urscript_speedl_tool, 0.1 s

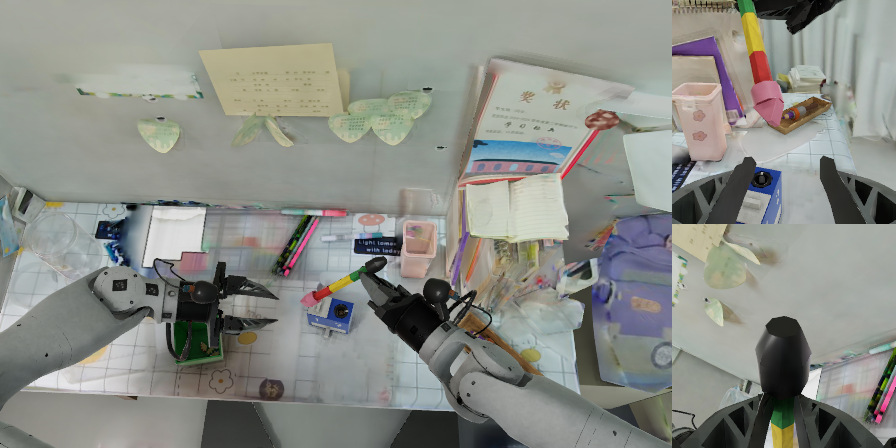R 37 934 326, -66 22 72, 54 80 25, 14. L -121 1012 290, 96 29 0, 0 0 -100, 44. Camera 1227, -1 91 41, 100 1 0

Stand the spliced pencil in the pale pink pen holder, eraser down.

speedl(in_tool([0.005, -0.005, 0.000, 0.03, 0.00, -0.67]), a=5) # right
rq_move(255) # right
speedl(in_tool([0.049, -0.010, -0.031, -0.03, -0.08, 0.01]), a=5) # left
rq_move(120) # left
